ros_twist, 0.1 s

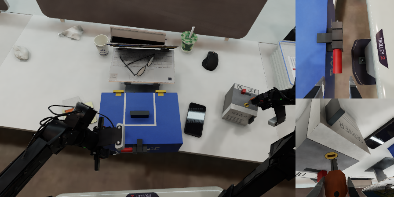R 374 -468 160, 36 35 -86, -40 89 20, 28. L 193 83 178, -2 -61 -79, -100 2 1, 34. Camera 4 8 850, 49 -5 -87, -4 -100 4

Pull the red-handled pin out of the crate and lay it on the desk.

right_twist: {linear: {x: 0.017, y: 0.005, z: -0.023}, angular: {x: -0.05, y: -0.07, z: -0.07}}
right_gripper: {position: 0.000}
left_twist: {linear: {x: 0.002, y: -0.052, z: -0.061}, angular: {x: 0.00, y: 0.00, z: 0.00}}
left_gripper: {position: 0.034}
